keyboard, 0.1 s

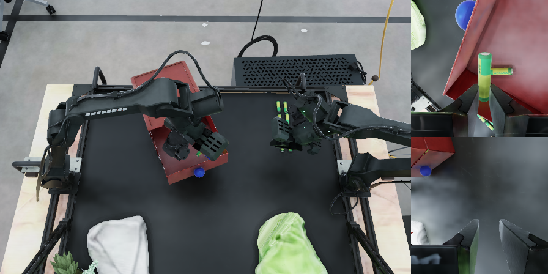R 204 894 390, -63 77 2, 77 64 0, 19. L -7 807 352, 34 94 -8, -68 31 66, 9. Camera 1037, -1 91 42, 100 1 0

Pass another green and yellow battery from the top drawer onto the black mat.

R> a4 r4 s2 j2 L> d5 r1 w2 k1 q2 l1 x9
